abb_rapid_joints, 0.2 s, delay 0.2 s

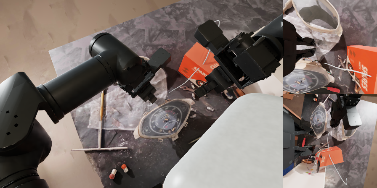R joints -55 -74 56 -141 -163 36 -88, 272 -206 162, 13 2 -99, 16 -99 0, 34. L joints -87 12 -101 -87 95 65 4, 362 -67 15, -7 -25 -97, -95 -27 14, 7. Camera 167 76 772, 28 -15 -95, -47 -88 0
T_ROB_R: MoveAbsJ [-55.1,-74.3,55.7,-141.4,-163.0,35.9,-88.3], vmax, fine, tool0;
T_ROB_R: g_MoveTo 34.1;
T_ROB_L: MoveAbsJ [-86.7,11.8,-100.7,-86.6,95.4,65.5,4.1], vmax, fine, tool0;
T_ROB_L: g_MoveTo 7.5;

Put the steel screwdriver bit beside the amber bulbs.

T_ROB_R: MoveAbsJ [-51.5,-79.0,55.9,-145.1,-156.8,29.5,-81.3], vmax, fine, tool0;
T_ROB_R: g_MoveTo 33.1;
T_ROB_L: MoveAbsJ [-88.4,15.0,-99.8,-89.7,96.2,66.2,2.9], vmax, fine, tool0;
T_ROB_L: g_MoveTo 0.0;
